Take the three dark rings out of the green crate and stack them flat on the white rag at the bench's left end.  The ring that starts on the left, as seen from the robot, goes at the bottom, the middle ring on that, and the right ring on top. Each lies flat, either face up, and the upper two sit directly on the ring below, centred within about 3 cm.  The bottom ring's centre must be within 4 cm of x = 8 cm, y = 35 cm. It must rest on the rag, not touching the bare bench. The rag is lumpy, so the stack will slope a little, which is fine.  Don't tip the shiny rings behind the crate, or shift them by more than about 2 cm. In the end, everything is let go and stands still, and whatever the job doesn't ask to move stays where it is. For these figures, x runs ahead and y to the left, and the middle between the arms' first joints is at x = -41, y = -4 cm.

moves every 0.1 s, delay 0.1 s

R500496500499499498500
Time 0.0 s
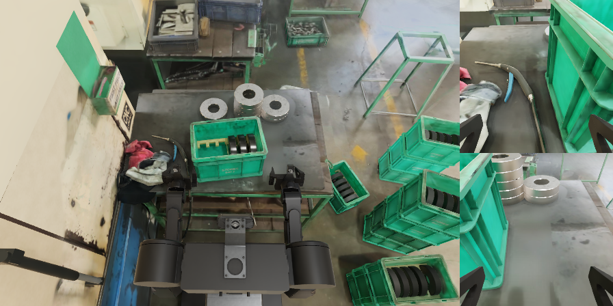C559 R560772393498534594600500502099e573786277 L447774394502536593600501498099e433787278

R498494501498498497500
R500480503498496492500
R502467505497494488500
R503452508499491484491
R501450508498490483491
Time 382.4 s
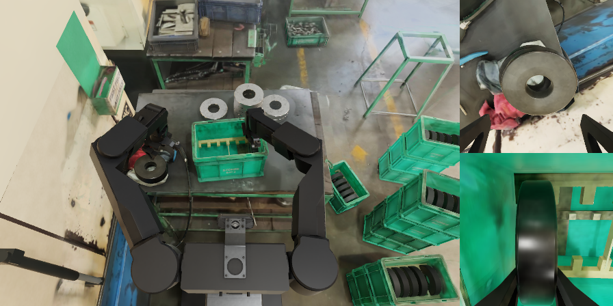C559 R527770427504600495401503489031e563692369 L420761405481597485463479410084e412675358

R497491506502501503490
R498491506502501503490
R498492506502501503490
R498491506502501503490
R498491506502501503490
R498488506501501503490e505498499
R498482505500501504490e508499499
R499481506501501504490e510499499
R499483506501502505490e508497499
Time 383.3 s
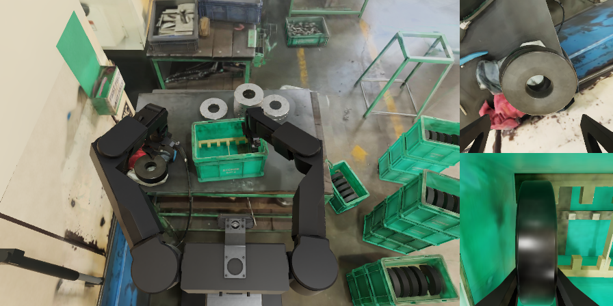C559 R527768427504600494401503489031e564692369 L420761405481597485463479410084e412675358

R499487507502501504490
R499489506502501503490
R499489506502501503490
R498489505502501503490
R498489506502501503490
R498489505502501503490
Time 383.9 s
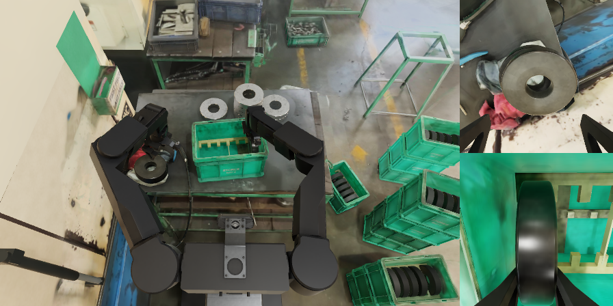C559 R527767427503600494401503489031e565692369 L420761405481597485463479410084e412675358

R498489505501501503490
R498489505501501503490
R498489506502501503490
R498489506502501503490
R498489506502501503490
R498489506502501503490
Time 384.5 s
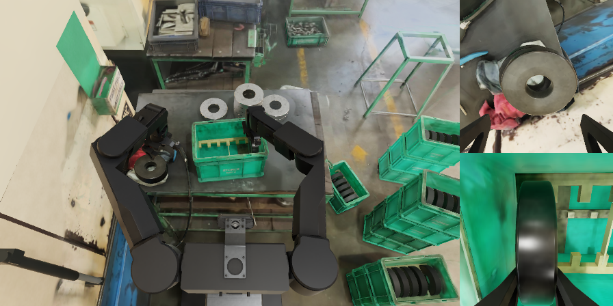C559 R527767427503600494401503489031e565692369 L420761405481597485463479410084e412675358

R498489506502501503490
R499487506502501503490e504495499
R500484507503501503490e506493499
R500482507504501503490e506491499
R500483507503500503490e506491499
R500482507503500502490
R500482507503501502490
R499482508503501502490
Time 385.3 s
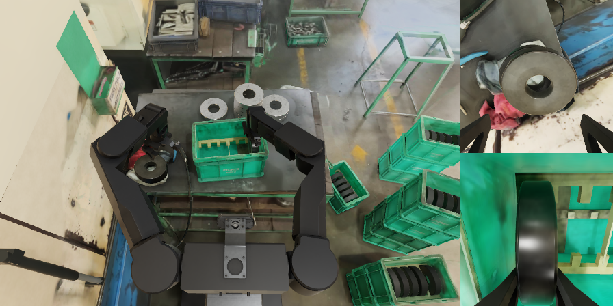C559 R527768427503600494401502489031e565692369 L420761405481597485463479410084e412675358

R500482508503500502490
R499482508503500502490
R500482508503501502490
R500482508503501502490
R500482508503501502490
R499482508503501502490
R499482508503501502490
R499482508503501502490
R499482508503501502490
R499482508503500502490
R499480507503500503490e506492499
R497476506503500504490e511495498
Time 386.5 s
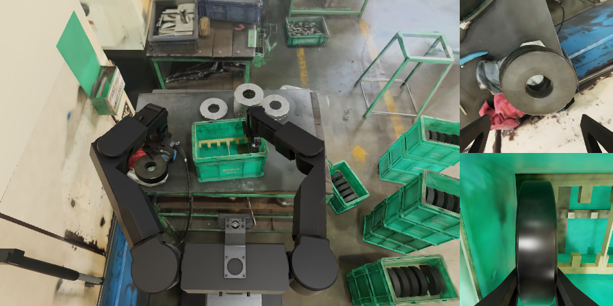C559 R527768427503600494401502489031e565692369 L420761405481597485463479410084e412675358

R496474505504500504490e513496498
R500500500500500500490
R500500500500500500490
R501507499
R502511498
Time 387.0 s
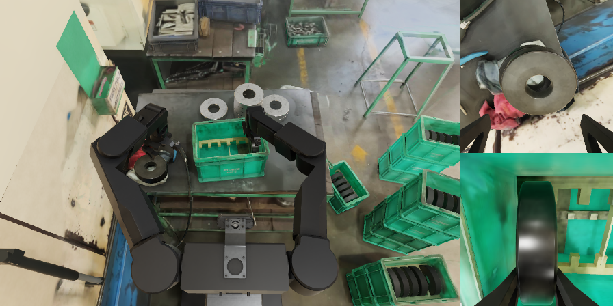C559 R527766426505600495401504488031e566693369 L420761405481597485463479410084e412675358

R502516497
R502519496
R502518496
R501517496
R501515496
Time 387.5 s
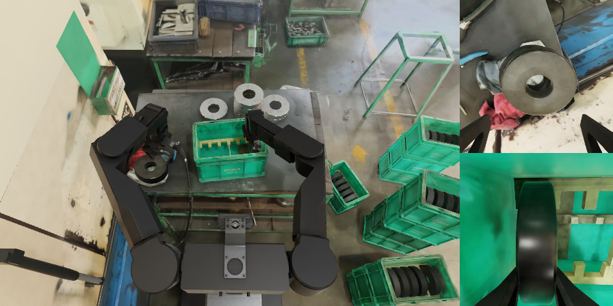C559 R528772426506600495401506489032e566696369 L420761405481597485463479410084e412675358

R501517495
R502518495
R502521493
R502521492
R502521492498500501514
R502521492498500501507
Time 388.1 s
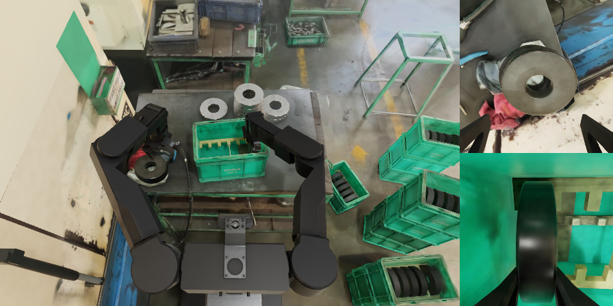C559 R528773426506600496401506489032e566697369 L420761405481597485463479410084e412675358

R502521491497500501506
R502527486495500501500
R503535483494500500500
R503532484494500500500
R502523486495500500500
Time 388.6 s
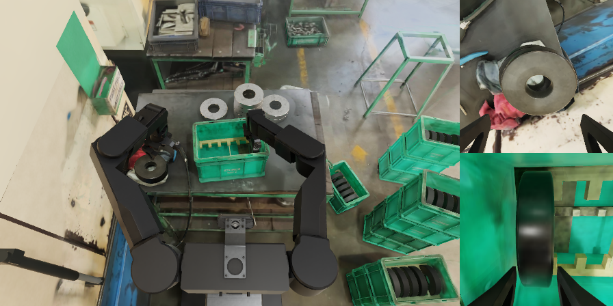C559 R528772427505600498401505489038e567696369 L420761405481597485463479410084e412675358

R502511491497500500500
R502509492
R502510493
R502510493
R502510493
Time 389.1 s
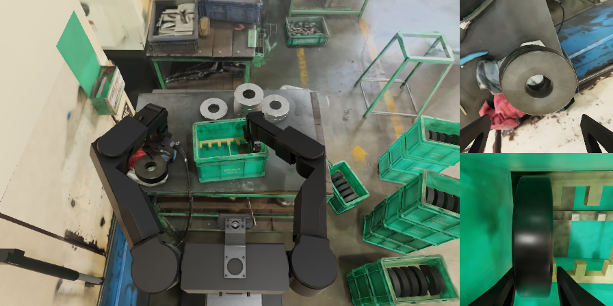C559 R528773427505600498401504489038e567698369 L420761405481597485463479410084e412675358

R502510493
R502510493
R502509494
R502509494
R501509494
R501508494
R502508494
R501508495
R501508495
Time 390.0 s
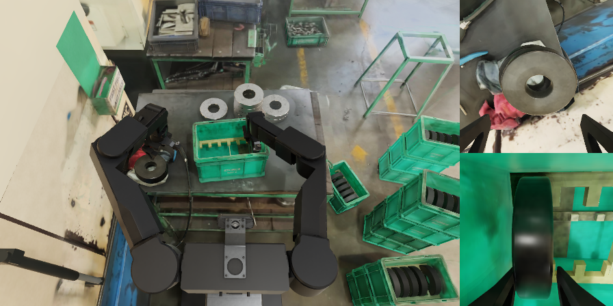C559 R528773426504600498401504489038e568698369 L420761405481597485463479410084e412675358

R502508495
R502508495
R501508495
R501508495
R501508495
R501508495
R501507496e497499500
R500503499501499499500e491486501
R503498503504499497500e486474501
R504495504504499496500e486476501
R504495504502499496500e490487500
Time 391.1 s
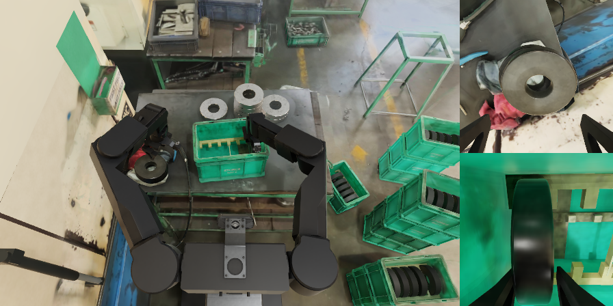C559 R527774426502600499401502489037e566693369 L420761405481597485463479410084e412675358

R503494504501500497500
R502494504
R501494504
R502494504
R501494504
R501494504
R502494504
R501494504
R502494504
R501494504
R501494504
R501494504
R501494504
R501495504502500497500e492491500
R501495504502499496500e482484500
R501495505502499496500e475479500
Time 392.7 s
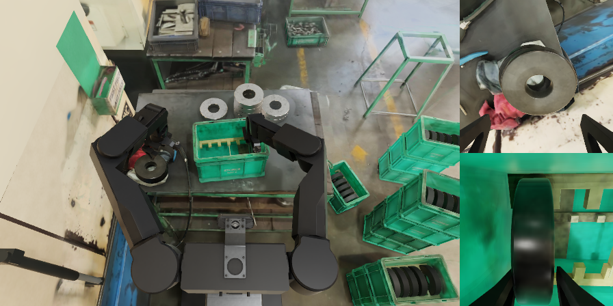C559 R528775426504600500401504489037e563690369 L420761405481597485463479410084e412675358

R502495506502500496500e478482500
R503495507502500496500e487490500
R501494506
R499494506
R499494506
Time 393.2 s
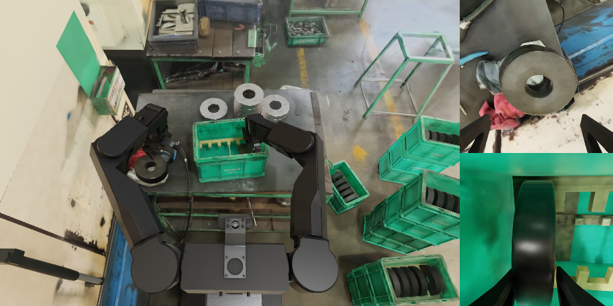C559 R528775425508600499401507488037e558686369 L420761405481597485463479410084e412675358

R499494506
R500494506
R500495505
R500497503
R500497504
R500497503
R500497503
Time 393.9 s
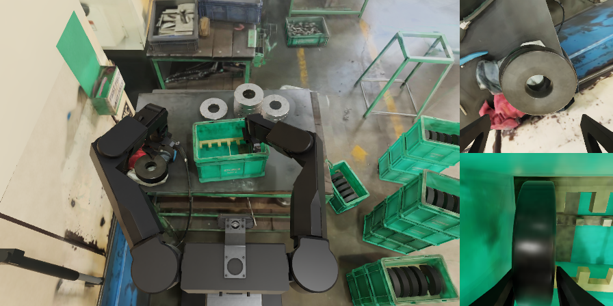C559 R528775425508600499401508488037e557686369 L420761405481597485463479410084e412675358

R499498503
R500498503
R501498503
R501498503
R500498503
R500498503
R500499502501500501495
R500500501501501501495
R499500500500500502495
R496499499500499503500e516510500
R497499499500500504494e519512500
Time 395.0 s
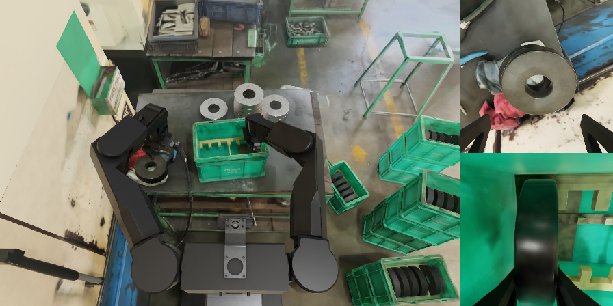C559 R529775426510600500401509488033e557686369 L420761405481597485463479410084e412675358

R498498499499502507493
R498499498499500504468
R500498499500500502468
R500498499500500502469
R500499499
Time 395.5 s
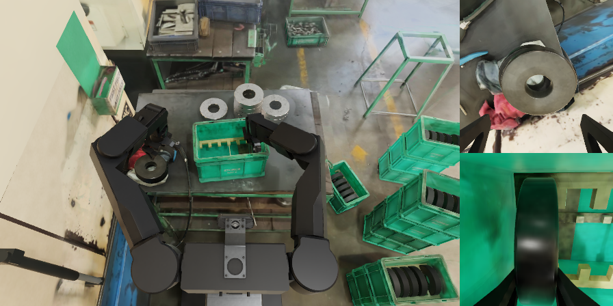C559 R529775426507600500401507489032e560688369 L420761405481597485463479410084e412675358

R500499499
hold
hold
hold
hold
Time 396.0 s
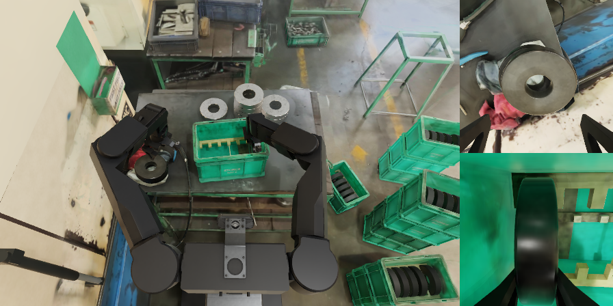C559 R528775426505600500401505489032e562689369 L420761405481597485463479410084e412675358

hold
R501496502e501498500
R500488508502501501490e500494499
R500485510504501501490e500492499
R500487509503501500490e500493499
R500487507
R499487508503500501490
R499487509503500501490
R500487508
R500487509503501500490
R500487508503501500490
R500488508503501500490
R500488508
R500488508
R500488508
R500489508
R499489508
R500489508
R499489507
R499489507
R500489507
R500489507
R500489507
R498487508502500501490e501495499
R496483509501500503490e503495499
R496481510502501504490e504495499
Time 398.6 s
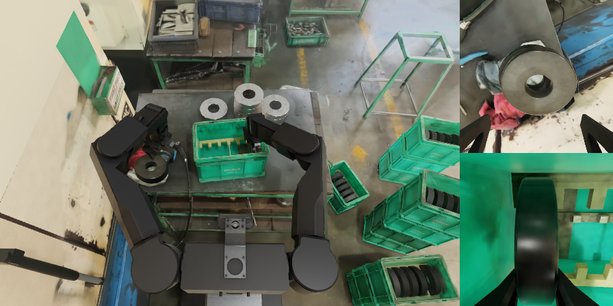C559 R528775426504600500401504488032e562689369 L420761405481597485463479410084e412675358

R496481510502502503490e503493499
R496484509503501503490
R495486507502501502490
R495485507502501502490e499492499
R495485507502501502490
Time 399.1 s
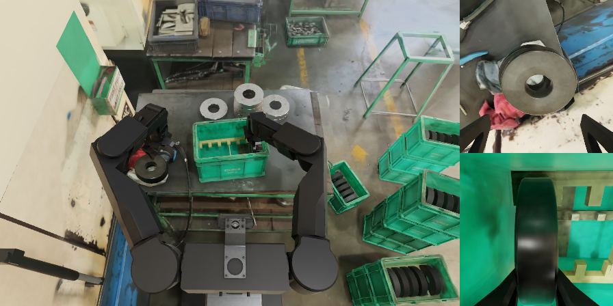C559 R528774427503600499401503488032e563690369 L420761405481597485463479410084e412675358

R495485507502501502490
R495485507502501502490
R496485507502501502490
R495485507502501502490
R496485507502501502490
R496485507502501502490
R496485507502501502490
R495485507502501502490
R496485507502501502490
R495484506e498493499
R493484505500501501490e497494500
R493484505e497495500
R493485506e497494500
R492487507
R492487506
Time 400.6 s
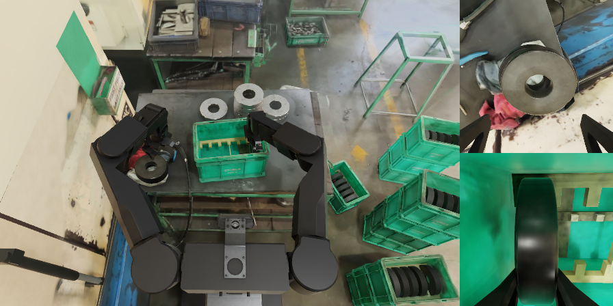C559 R529773426503600497401503489031e564690369 L420761405481597485463479410084e412675358

R492487506
R492487506
R492487506
R492487506
R492487506
R492487506
R492487506
R492487506
R492487506
R492487506
R492487506
R492485506503500502490e500494499
R491479505505500502490e507493498
R491476505506499503490e510492498
R491478504504499503490e507490498
R490480504503498502490
R490482505503498502490
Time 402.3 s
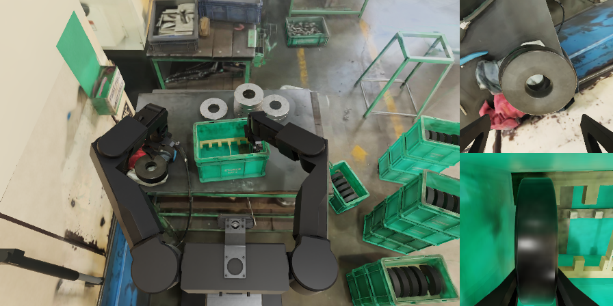C559 R529771426503600500401503490031e567690368 L420761405481597485463479410084e412675358

R490482505503499502490
R490482505503499502490
R490482505503498502490
R490482505503498502490
R490482505503498502490
R490482505502498502490
R490482505502498502490
R490482505503499502490
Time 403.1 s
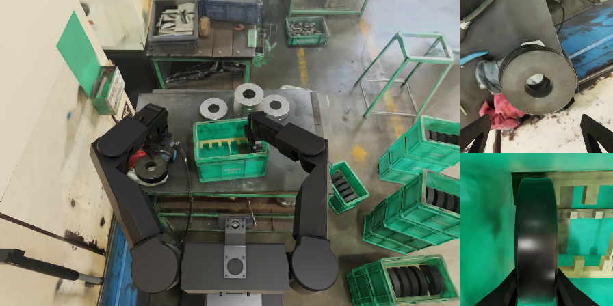C559 R529771426503600500401503490031e567690368 L420761405481597485463479410084e412675358

R491482506503499502490
R490482505503498502490
R490482505503499502490
R500500500500500500490
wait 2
R499496501
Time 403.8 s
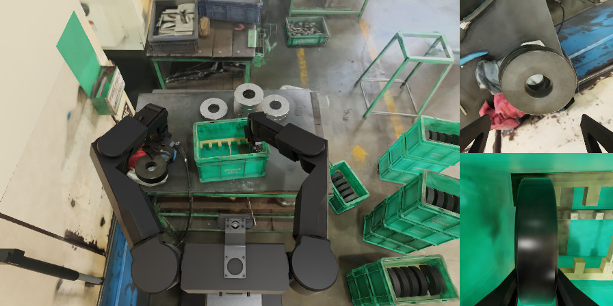C559 R529773426503600500401503490031e567691368 L420761405481597485463479410084e412675358

R499492503
R498490504
R498490504
R498490504
R498490504
R498490504
R498490504
R498490504
R498490504
R498490504
R498490504e499494500
R497491504e499495500
R497491504e499495500
R497491504e499495500
R497491504
R497491504
R497491504
R497491504
R497491504
R497491504
R497491504
R497491504
R497491504
R497491504
R497491504
R497491504
R497491504
R497491504
R497491504
R497491504
R497491504
R497491504
R497491504
R497491504
R497491504
R497491504
R497491504
R497491504
R497491504
R497491504
R497491504
R497491504
R497491504
R497491504
R497491504
R497491504
R497491504
R497491504
R497491504
R497491504
R497491504
R497491504
R495489505501500501490e497495500
R493485507499500501490e493495501
R492483508e491495501
R492485509e492494501
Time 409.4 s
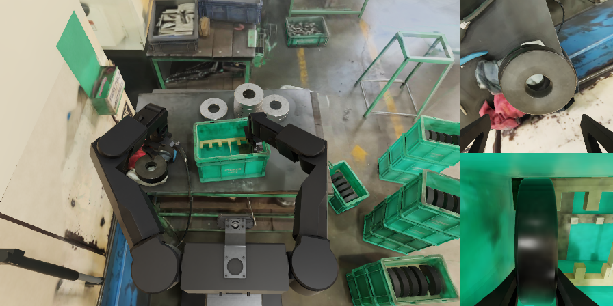C559 R529773425503600497401502489031e567692369 L420761405481597485463479410084e412675358

R492486508
R492487508
R492486508
R493486508
R493486508
R493487508
R492487508
R492486508
R493486508
R493487508
R493486508
R493486508
R493487508
R492486508
R492486508
R493486508
R493487508
R492487508
R492486508
R493486508
R493487508
R492486508
R493486508
R493486508
R492486508
R492486508
R493487508
R493486508
R492486508
R492486508
R493487508
R493486508
R493486508
R492487508
R490487508503499501490e493494500
R486489507504498500490e490494501
R484489507504497500490e489494501
R484489505503497500490e490494501
R485489504502498500490
R486489503502498501490
